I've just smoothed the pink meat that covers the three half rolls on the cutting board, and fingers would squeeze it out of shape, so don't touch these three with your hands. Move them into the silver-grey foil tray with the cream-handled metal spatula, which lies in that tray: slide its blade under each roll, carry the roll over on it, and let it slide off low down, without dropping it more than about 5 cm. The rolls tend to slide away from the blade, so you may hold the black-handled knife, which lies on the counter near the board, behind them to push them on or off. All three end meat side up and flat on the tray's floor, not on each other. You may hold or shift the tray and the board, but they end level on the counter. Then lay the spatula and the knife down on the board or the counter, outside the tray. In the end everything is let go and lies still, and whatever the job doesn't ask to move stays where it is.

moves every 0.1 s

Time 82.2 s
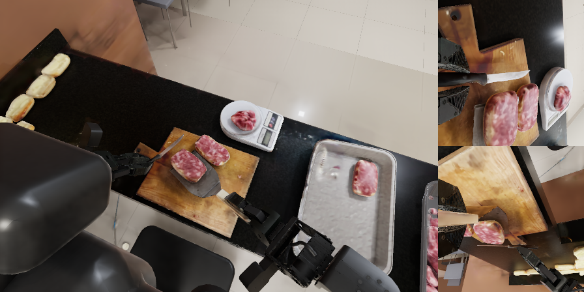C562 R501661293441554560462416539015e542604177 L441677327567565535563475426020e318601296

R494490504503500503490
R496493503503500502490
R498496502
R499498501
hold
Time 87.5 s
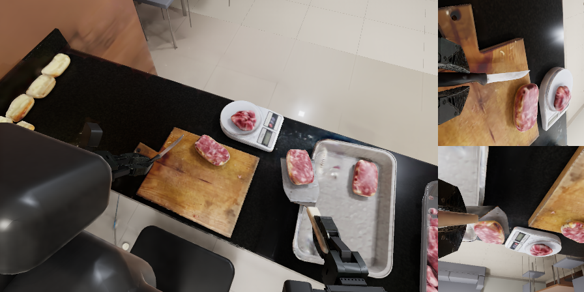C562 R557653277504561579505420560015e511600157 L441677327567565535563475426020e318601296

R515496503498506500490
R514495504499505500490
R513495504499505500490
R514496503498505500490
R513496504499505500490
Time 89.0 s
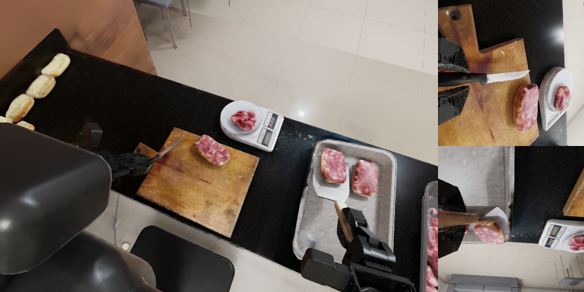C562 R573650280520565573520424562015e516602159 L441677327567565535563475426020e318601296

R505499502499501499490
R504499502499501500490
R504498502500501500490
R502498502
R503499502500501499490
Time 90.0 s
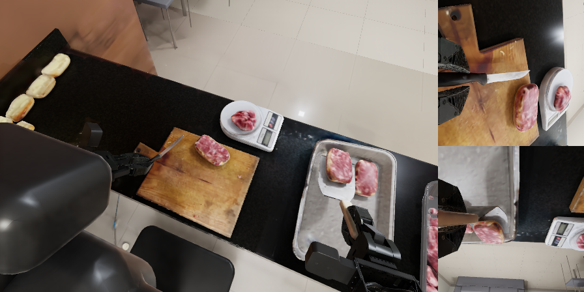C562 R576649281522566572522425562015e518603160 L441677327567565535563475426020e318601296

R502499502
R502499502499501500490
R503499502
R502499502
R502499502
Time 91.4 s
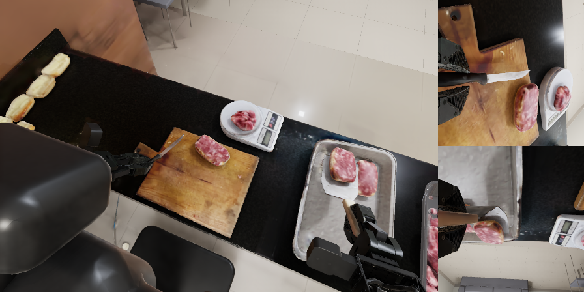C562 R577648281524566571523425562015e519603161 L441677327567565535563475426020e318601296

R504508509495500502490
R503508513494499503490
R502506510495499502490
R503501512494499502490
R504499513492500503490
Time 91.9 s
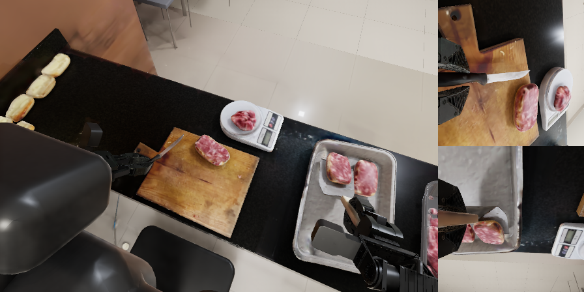C562 R579652286521576562528435571015e530601167 L441677327567565535563475426020e318601296

R505495516491499503490
R503496513494499502490
R505493512494499501490
R505492511493499502490
R506488514493499502490
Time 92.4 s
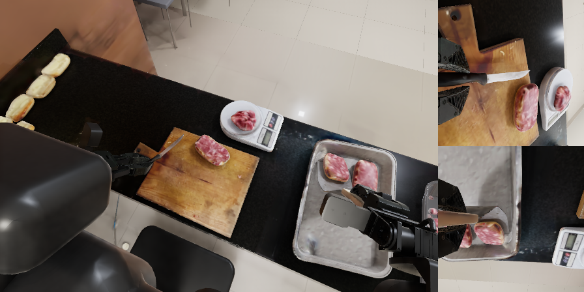C562 R581650291516585551530447579015e543597176 L441677327567565535563475426020e318601296

R506488514493500502490
R505490513494500501490
R505491512493499502490
R505491512492499502490
R507489514493500502490
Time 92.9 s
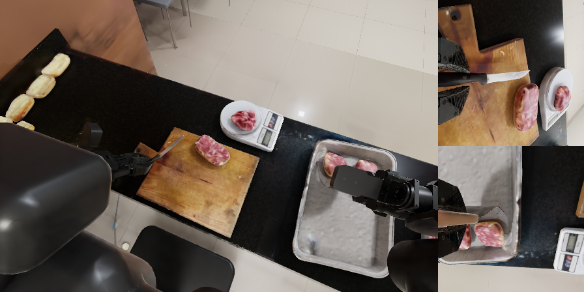C562 R583646297511591539532459585015e554590188 L441677327567565535563475426020e318601296

R505490513493500502490
R505491511493500501490
R504490511492499502490
R505490510490500503490
R505489510490500503490
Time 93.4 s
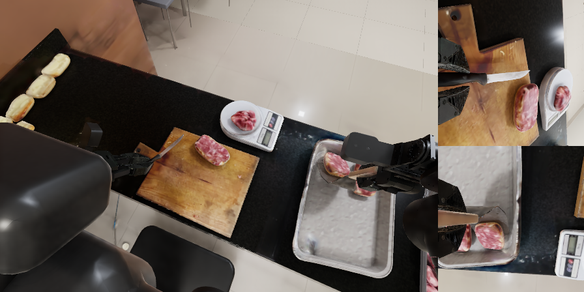C562 R585642301506596525534474590015e561581200 L441677327567565535563475426020e318601296

R504491509491500503490
R500495500495500501490
R497498491
R495500485
R496499485
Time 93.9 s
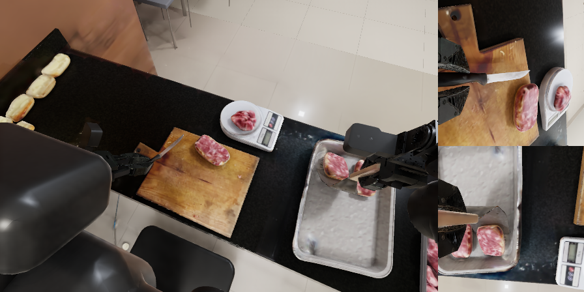C562 R584640299505598519534480592015e562579203 L441677327567565535563475426020e318601296

R495499486
R495499486
R495499486
R497499489
R497500489
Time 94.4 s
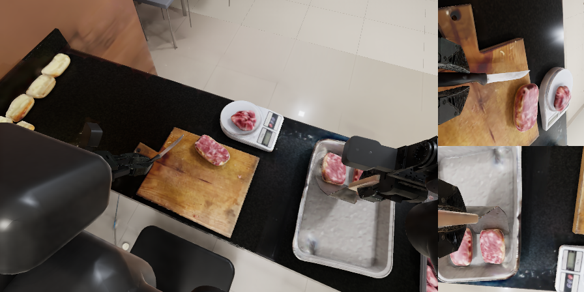C562 R581640293505598519534480592015e559583197 L441677327567565535563475426020e318601296

R497500489
R496500489
R497499490
R497500490
R498500491
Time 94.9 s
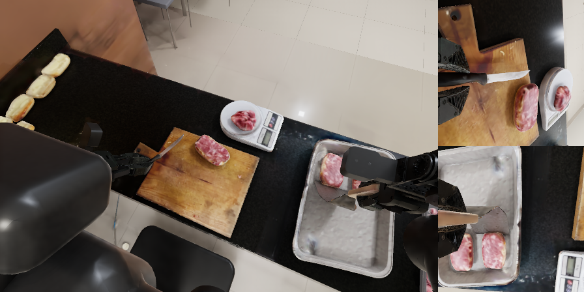C562 R580640288505598520534480592015e557586193 L441677327567565535563475426020e318601296

R498500492
R498500492
R497501492
R498501493
R498501494e498497496
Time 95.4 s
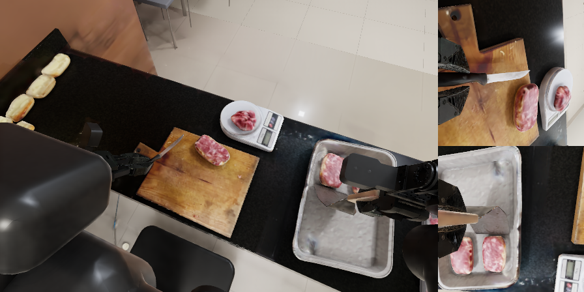C562 R579639285505598520534479592015e555588190 L441677327567565535563475426020e318601296

R499501494e498496496
R498502493
R498503494
R498502495
R499501495
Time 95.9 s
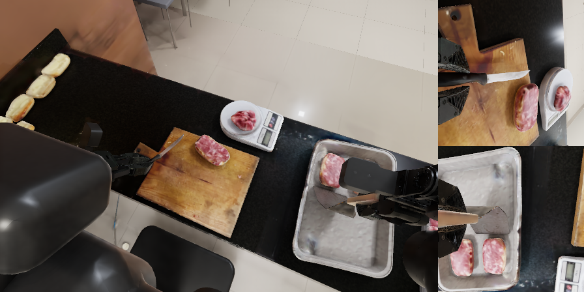C562 R578640284505598520534479592015e554588188 L441677327567565535563475426020e318601296

R499501496
R499501496
R499501496
R499501496
R499501496
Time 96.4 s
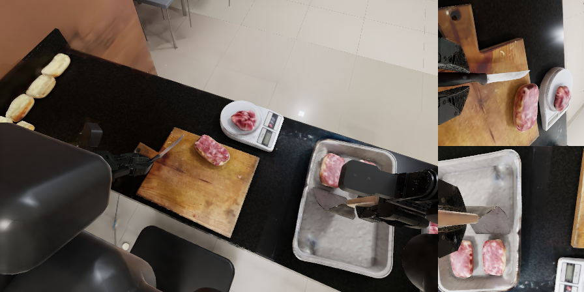C562 R577640282505598520534479592015e554588187 L441677327567565535563475426020e318601296

R499501495e499494498
R500501495e499494497
R499502495
R498503495
R499501496
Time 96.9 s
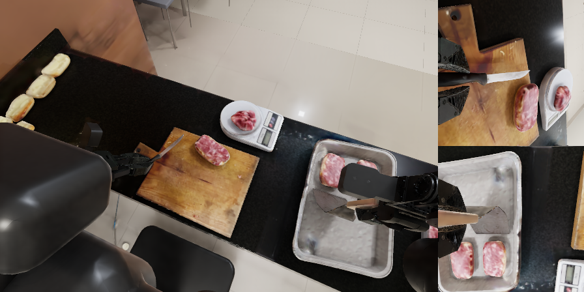C562 R577640281505598520534479592015e553587186 L441677327567565535563475426020e318601296

R500501497
R500501498
R500501498
R500501498
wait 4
R499494500
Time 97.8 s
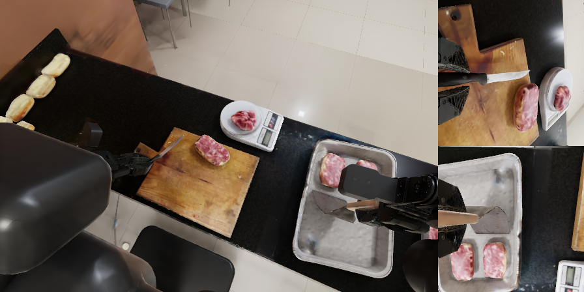C562 R577639280505598519535480592015e553587185 L441677327567565535563475426020e318601296

R499488500
R499484501
R499484502
R499484502501499500490
R498484502
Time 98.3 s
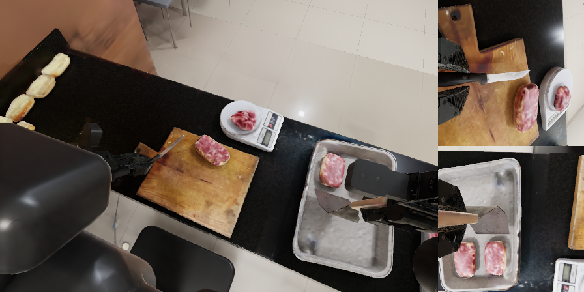C562 R577633280504598519534480592015e553586186 L441677327567565535563475426020e318601296

R498484501501499500490
R497484501501498500490e500492499
R497488501e500491498
R496491499501498499490
R491492497502497499490
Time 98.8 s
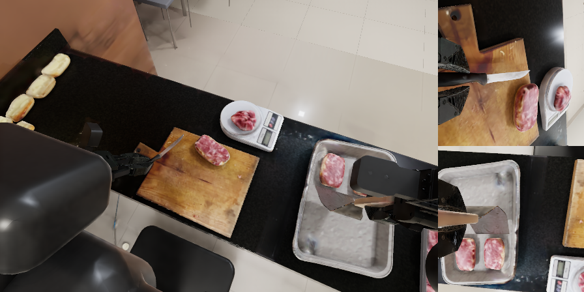C562 R575626280505598521531478593015e553584185 L441677327567565535563475426020e318601296

R494494498
R492498498503497500490 L501500501
R488501497504495499490 L502500502
R487502495504495499490e488500483 L502499502
R487503495504495499490e487498483 L504499505
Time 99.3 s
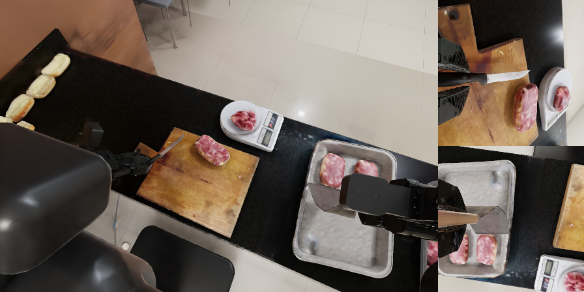C562 R570626278505596528523472593015e549586179 L441677328567565535562475426020e318602295

R487506493503495499490 L505500507500502500490
R486507493504495500490 L507499509
R487506494504495500490 L506499510
R487505493504495500490 L507498509500501499490
R488504495504496500490 L506498508
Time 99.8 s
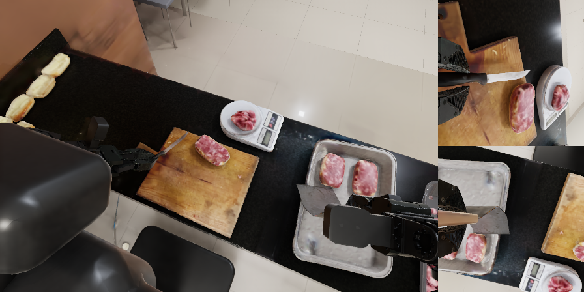C562 R563628275503594534514466593015e541589172 L444677331568565533561475424020e320607295

R488505496505496500490 L506499509501502500490
R488506496505494500490e483503486 L507499509
R488506495505494500490e483503486 L508498510501501499490
R488507493505495500490 L508498509501502499490
R487507494505495500490 L507499509
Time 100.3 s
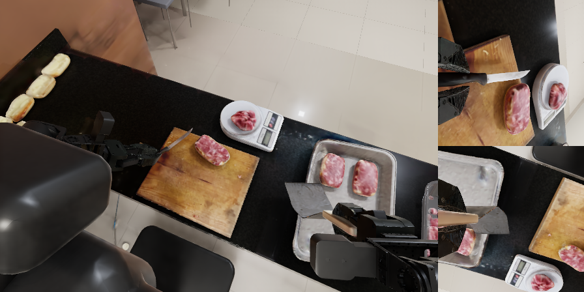C562 R557631273500590543504457590015e533591166 L447677335569565531558476422020e322611296

R487508495505494501490 L507499510500501500490
R488508496505493501490 L508499509500502499490
R489508496506494501490 L508498510
R490507497506495501490 L506499510501501500490
R489507497505494501490 L507499509500502500490
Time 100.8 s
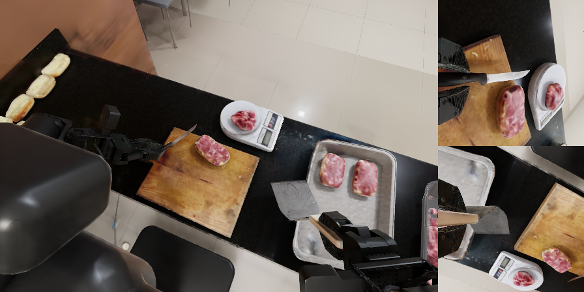C562 R551634271494586550494450586015e526595162 L450677339570565530556476421020e325615298

R489508498506493501490 L508499509
R489509498507493502490 L508498510501501499490
R490508498506494502490 L508498509501502499490
R491509500506494502490 L507499508
R490509501506493502490 L507498510500502500490
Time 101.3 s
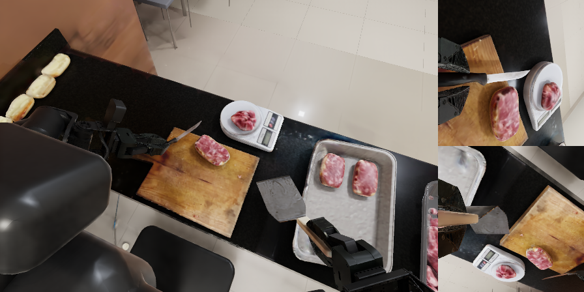C562 R545639270485580558482440578015e521599161 L453677343571564528553476419020e329619300

R490510501506492503490 L508499509
R490509502507493502490 L507498510
R491509503507493503490 L508499508500502499490
R490509504507493503490 L508499509
R491510505506493503490 L507499510501501500490
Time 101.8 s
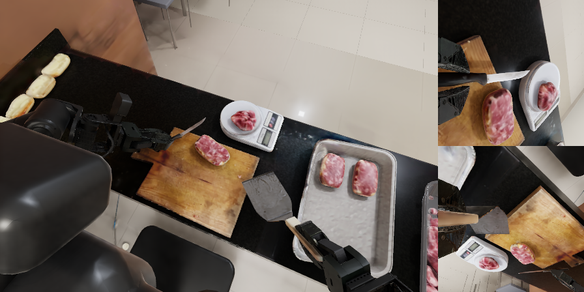C562 R540645270474573563474432568015e521604162 L456677348572564526551475418020e332622303

R491508505506493503490 L507498508501502500490
R495504504503496502490 L505499505
R496503505503496502490 L504499504e505506499
R494504505504495502490 L504500503e505506499
R494505505504495502490 L504498504
